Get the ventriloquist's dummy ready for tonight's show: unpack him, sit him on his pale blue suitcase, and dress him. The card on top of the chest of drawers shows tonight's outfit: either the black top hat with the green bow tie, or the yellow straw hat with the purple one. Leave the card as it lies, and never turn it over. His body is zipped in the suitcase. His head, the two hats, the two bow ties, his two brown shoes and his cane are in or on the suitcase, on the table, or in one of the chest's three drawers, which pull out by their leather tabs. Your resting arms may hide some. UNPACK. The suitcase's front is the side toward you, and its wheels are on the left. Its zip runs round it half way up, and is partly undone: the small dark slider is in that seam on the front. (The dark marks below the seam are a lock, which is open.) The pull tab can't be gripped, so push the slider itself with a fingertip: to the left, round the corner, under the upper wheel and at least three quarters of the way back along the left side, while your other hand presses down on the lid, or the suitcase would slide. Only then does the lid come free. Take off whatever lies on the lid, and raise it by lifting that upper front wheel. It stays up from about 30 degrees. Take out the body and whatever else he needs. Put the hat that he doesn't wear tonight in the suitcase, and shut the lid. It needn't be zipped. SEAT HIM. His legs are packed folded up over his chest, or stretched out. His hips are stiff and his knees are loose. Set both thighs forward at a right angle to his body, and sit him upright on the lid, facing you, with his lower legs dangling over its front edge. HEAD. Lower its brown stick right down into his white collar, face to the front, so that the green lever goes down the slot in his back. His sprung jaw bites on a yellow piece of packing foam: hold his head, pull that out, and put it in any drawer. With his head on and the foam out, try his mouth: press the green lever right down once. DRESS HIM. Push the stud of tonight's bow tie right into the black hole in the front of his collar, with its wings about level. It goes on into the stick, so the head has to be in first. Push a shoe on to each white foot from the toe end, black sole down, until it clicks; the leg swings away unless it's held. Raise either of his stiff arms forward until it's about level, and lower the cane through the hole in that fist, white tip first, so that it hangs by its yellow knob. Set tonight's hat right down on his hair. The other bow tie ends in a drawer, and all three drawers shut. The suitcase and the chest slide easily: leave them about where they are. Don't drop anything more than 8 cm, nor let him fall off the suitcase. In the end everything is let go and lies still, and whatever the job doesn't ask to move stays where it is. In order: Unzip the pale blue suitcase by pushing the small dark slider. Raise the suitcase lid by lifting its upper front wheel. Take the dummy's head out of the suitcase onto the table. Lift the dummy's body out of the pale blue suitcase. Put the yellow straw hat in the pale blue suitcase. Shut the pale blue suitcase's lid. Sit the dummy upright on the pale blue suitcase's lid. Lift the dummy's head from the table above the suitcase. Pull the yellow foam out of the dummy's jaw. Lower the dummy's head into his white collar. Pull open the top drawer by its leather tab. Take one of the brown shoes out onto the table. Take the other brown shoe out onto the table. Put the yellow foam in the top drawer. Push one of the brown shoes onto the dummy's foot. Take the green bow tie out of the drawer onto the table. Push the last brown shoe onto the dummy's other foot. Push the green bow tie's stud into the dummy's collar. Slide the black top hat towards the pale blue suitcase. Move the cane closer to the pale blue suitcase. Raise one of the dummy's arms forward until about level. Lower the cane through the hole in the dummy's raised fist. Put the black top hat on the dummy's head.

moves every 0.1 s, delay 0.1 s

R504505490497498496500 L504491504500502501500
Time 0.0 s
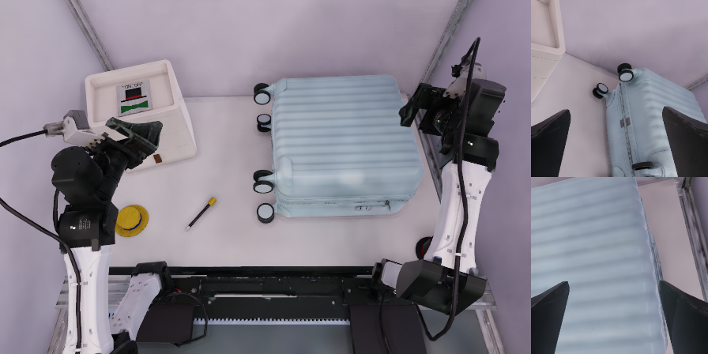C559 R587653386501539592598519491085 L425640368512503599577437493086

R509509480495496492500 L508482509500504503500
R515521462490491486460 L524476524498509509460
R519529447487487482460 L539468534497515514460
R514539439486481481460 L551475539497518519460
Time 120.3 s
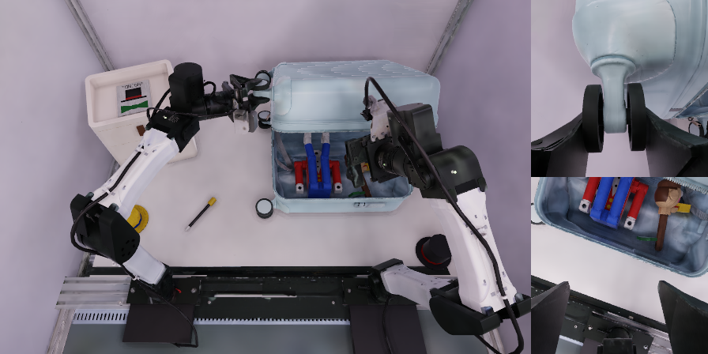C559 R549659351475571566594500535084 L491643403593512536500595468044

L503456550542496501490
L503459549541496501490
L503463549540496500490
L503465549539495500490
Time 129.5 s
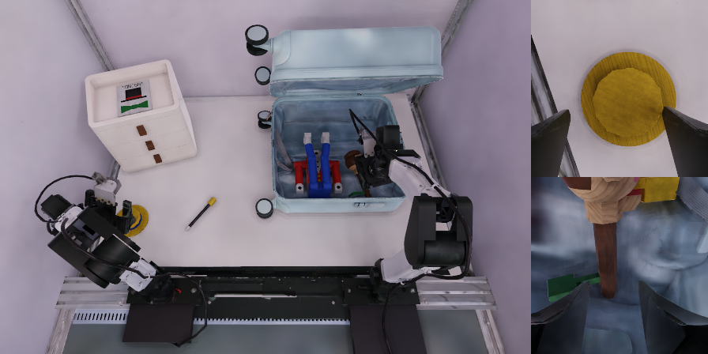C559 R572725378497589545597492523046 L375732358516569571596506473086

L509503494497499495500
L509502495498500496500
L509502496498501496500
L508502496498501497500
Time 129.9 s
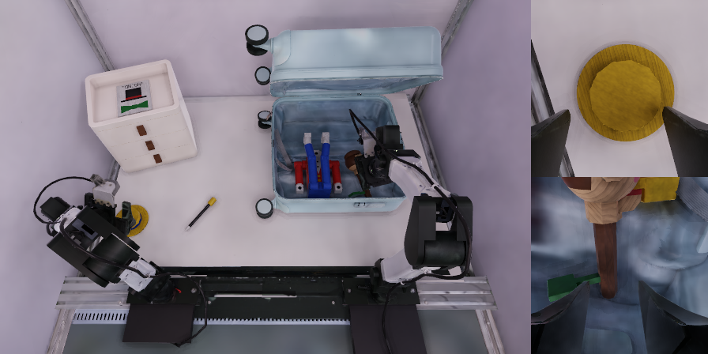C559 R572725378497589545597492523046 L375733357516570570597503475086

L506501497
L503500498
hold
hold
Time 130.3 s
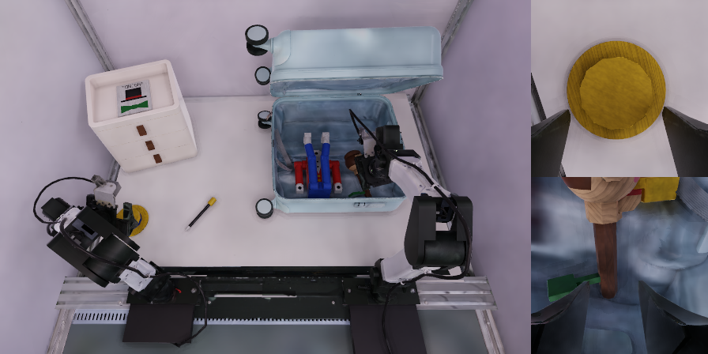C559 R572725378497589545597492523046 L377733356518571568597500475086

L499499501
L499499502
L499499502
L499499502
L499499501
L499499501
L499499501
L499499501
L499499501
L499499501
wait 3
R499503500
R498506501
R496512502
R494519504500499499500
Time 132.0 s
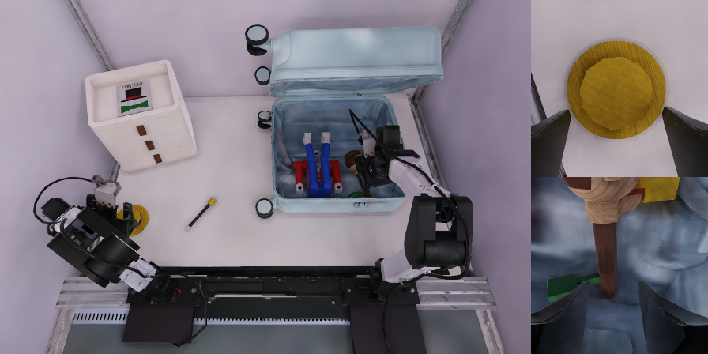C559 R572726378497589545597492523046 L377733356518571568597501474086

R495517505
R495516507
R495512510
R495512510
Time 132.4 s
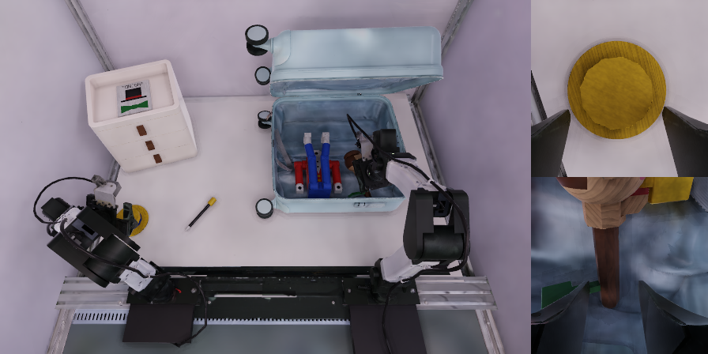C559 R572731379498590544597491523046 L377733356518571568597501474086

R495511507
R496510506
R496509505
R496511506
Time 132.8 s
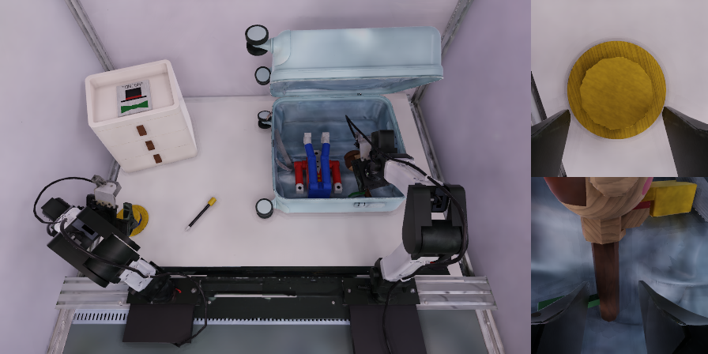C559 R571733380498590544597491523046 L377733356518571568597501474086

R496512505
R496511505
R496508504
R496506502
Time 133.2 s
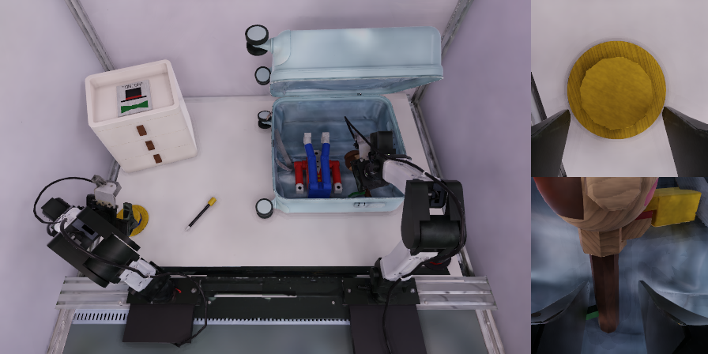C559 R571735381498590544597491523046 L377733356518571568597501474086

R496504501
R496504501
R496503501
R496503501
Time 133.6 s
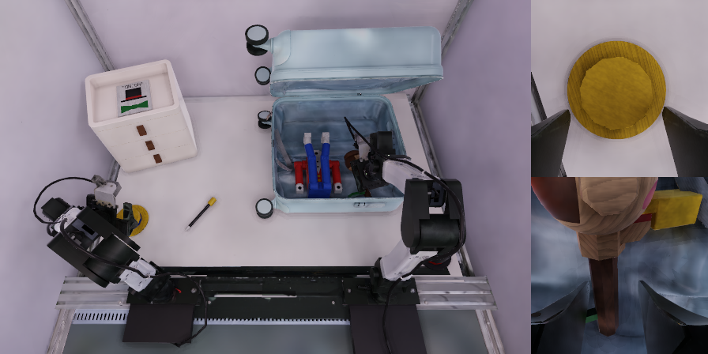C559 R571736382498589545597491523046 L377733356518571568597501474086

R496503500
R497502500
hold
hold
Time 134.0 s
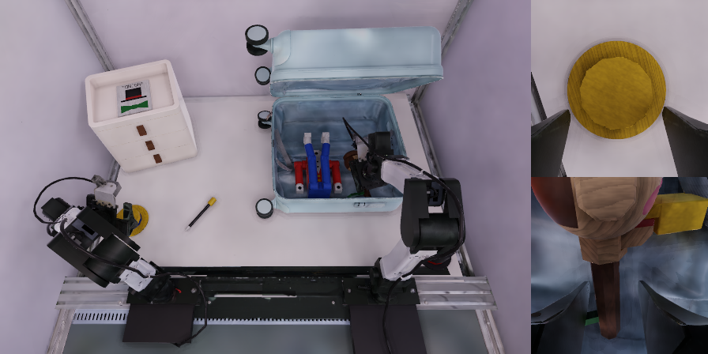C559 R571736382498589545597491523046 L377733356518571568597501474086

hold
hold
R500501499500500500460
R500501499500500500460
R500501499500500500466
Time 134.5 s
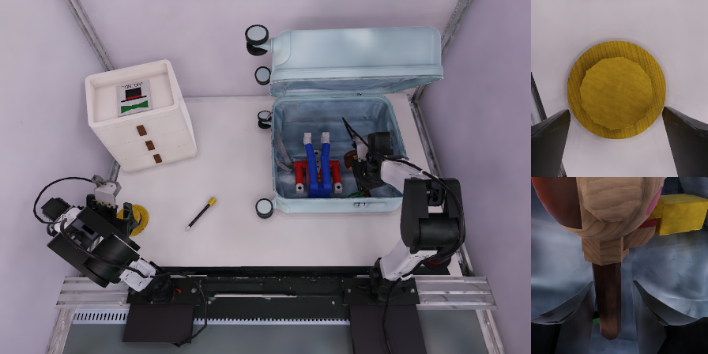C559 R570737382498589545597491523022 L377733356518571568597501474086

R501500500500500500479
R501500500500500500479
R500500500500500500479
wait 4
R500493498
R500486497
R492467500502502501490
R483449504505504502490
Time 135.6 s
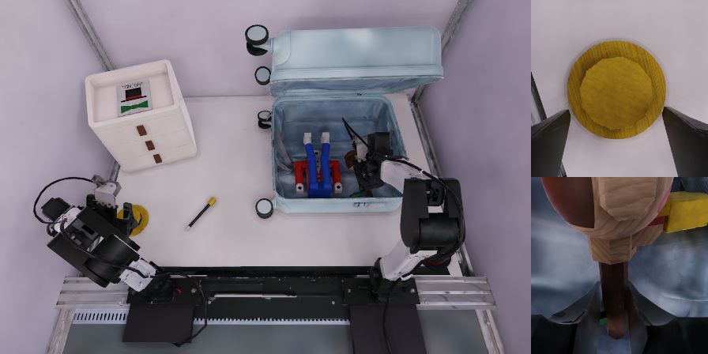C559 R570736381498590544597491523022 L377733356518571568597501474086

R470430509508505504490
R462416519514506505490
R472431518513506504490
R470436511511506504490
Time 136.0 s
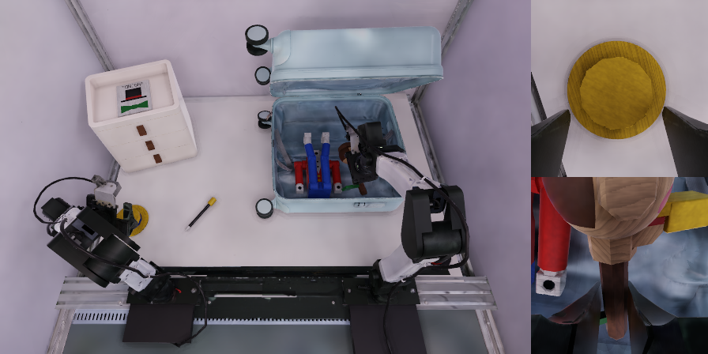C559 R561723383496588547597493522022 L377733356518571568597501474086

R466440504508506504490
R453436500506503504490
R443430500507501505490
R448440496505500504490
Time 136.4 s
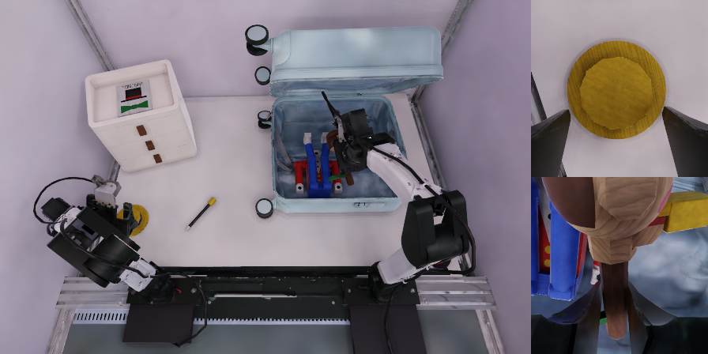C559 R545707385493585552597495522022 L377733356518571568597501474086

R457456491501501501490
R464471487498501499490
R477481490498502498490
R475482489499501497490
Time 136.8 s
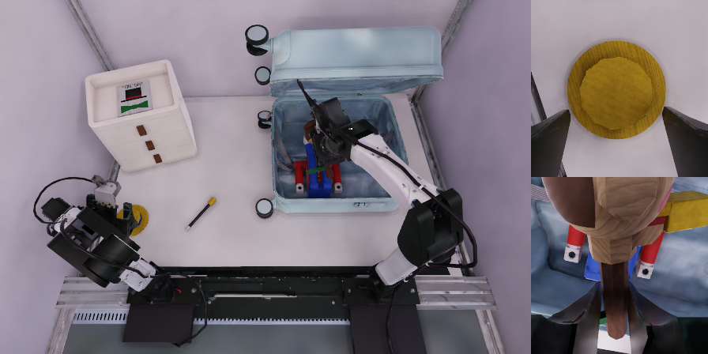C559 R531699382490586551597497525022 L377733356518571568597501474086

R472479490500500497490
R464477490501499497490
R470479493502499498490
R472483495502500497490
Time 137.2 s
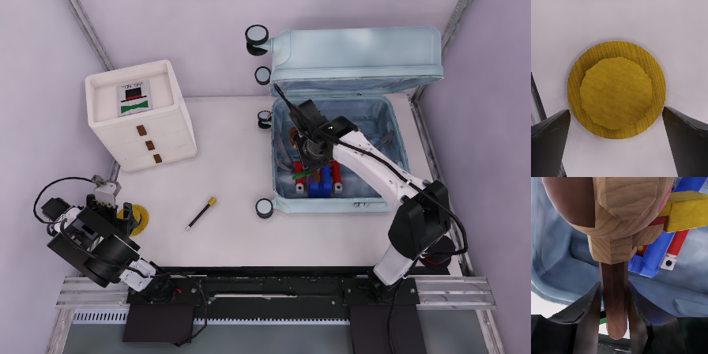C559 R518698377490588546595495531022 L377733356518571568597501474086

R472486497502500496490
R464487499503499496490
R469487500503499497490
R471490502504500498490
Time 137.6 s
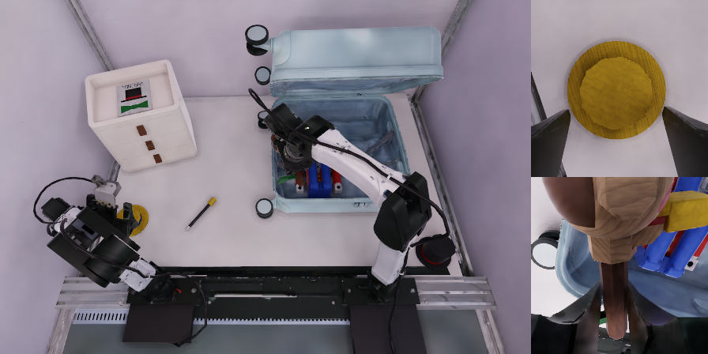C559 R509698375492590544594492534022 L377733356518571568597501474086

R472492506505501498490
R466493508505500498490
R470492507505499499490
R470496507505499500490
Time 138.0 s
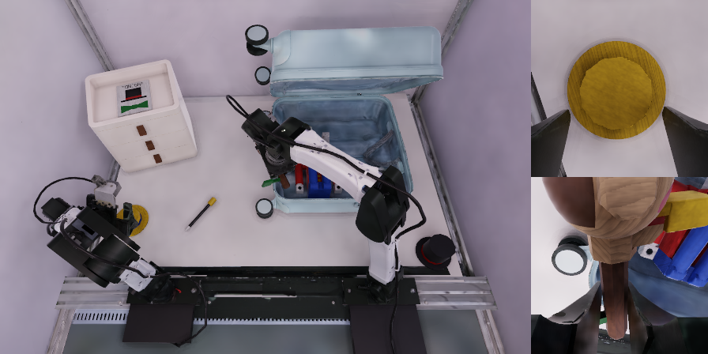C559 R498701375493590543592489537022 L377733356518571568597501474086

R472498507505499500490
R466500510506499501490
R470497509506499501490
R470501509505499501490
